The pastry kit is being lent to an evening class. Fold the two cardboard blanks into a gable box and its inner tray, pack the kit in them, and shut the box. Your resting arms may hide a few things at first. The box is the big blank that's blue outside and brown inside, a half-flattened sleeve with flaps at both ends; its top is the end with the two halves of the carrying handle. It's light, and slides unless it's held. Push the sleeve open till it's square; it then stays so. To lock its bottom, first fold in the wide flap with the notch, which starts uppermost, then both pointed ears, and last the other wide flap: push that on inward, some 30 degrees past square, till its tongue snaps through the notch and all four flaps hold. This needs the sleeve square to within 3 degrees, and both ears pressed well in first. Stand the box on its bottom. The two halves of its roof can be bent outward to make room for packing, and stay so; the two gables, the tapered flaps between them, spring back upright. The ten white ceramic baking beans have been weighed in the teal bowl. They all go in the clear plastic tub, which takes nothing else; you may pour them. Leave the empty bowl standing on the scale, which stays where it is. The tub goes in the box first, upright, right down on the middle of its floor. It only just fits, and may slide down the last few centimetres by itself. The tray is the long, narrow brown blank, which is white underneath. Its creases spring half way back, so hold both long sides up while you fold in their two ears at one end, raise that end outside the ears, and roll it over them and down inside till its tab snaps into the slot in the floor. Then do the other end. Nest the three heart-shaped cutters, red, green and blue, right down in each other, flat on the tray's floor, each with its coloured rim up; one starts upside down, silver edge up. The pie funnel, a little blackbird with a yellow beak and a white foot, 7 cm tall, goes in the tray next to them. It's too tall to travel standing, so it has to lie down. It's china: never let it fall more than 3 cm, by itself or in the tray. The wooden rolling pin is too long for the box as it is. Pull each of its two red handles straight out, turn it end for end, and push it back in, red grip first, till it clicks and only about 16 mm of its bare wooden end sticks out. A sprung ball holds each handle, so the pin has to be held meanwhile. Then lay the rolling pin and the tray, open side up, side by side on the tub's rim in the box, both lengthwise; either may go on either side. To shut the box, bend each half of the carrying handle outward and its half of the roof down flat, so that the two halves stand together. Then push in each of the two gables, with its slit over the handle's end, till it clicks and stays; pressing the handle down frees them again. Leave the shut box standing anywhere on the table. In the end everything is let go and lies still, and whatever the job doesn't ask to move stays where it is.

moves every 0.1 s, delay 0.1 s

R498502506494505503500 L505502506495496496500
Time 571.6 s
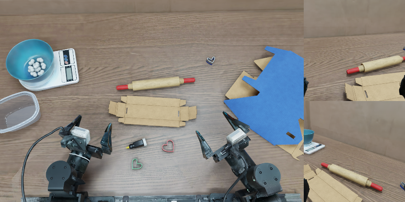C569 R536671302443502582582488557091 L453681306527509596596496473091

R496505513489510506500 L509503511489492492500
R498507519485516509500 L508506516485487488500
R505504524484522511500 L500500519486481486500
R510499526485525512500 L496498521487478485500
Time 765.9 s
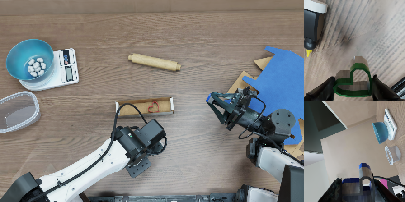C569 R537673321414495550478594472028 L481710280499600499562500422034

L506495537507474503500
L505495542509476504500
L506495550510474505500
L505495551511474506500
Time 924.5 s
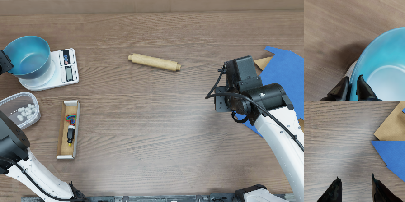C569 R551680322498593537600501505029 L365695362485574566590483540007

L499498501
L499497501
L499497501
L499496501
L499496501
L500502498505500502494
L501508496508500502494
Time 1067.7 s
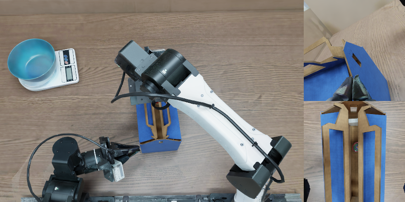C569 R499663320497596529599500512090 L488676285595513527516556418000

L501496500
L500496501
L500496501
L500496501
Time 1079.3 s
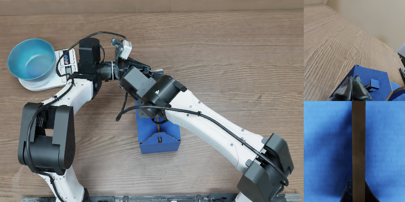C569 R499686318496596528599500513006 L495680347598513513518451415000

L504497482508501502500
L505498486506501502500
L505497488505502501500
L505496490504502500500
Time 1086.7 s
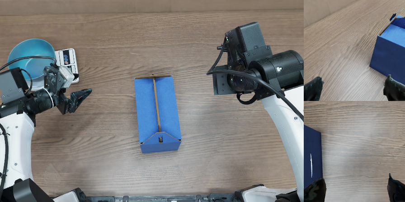C569 R546656325497594535599499511059 L445672332569542559565500424060

R497516498493498501500
R498513499494499501500
R498510500495499500500
R499508500496500499500
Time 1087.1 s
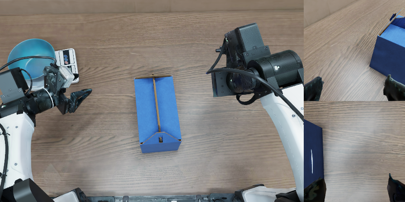C569 R545659324495595531599501512059 L445672332569542559565500424060

R500505499
R501502499
hold
hold
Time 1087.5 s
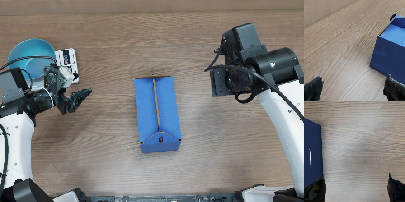C569 R545660324495596529599501512059 L445672332569542559565500424060

hold
hold
hold
hold
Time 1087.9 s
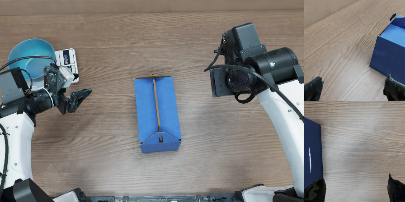C569 R545661324495596528599501512059 L445672332569542559565500424060

hold
hold
hold
hold
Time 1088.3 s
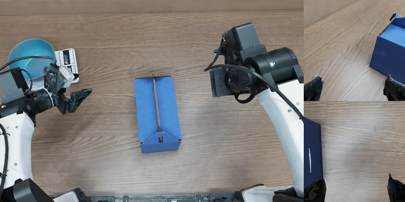C569 R545661324496596528599501512059 L445672332569542559565500424060

hold
hold
hold
hold
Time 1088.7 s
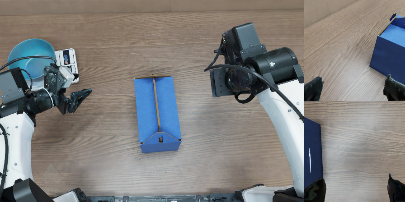C569 R545661324496596528599501512059 L445672332569542559565500424060

done
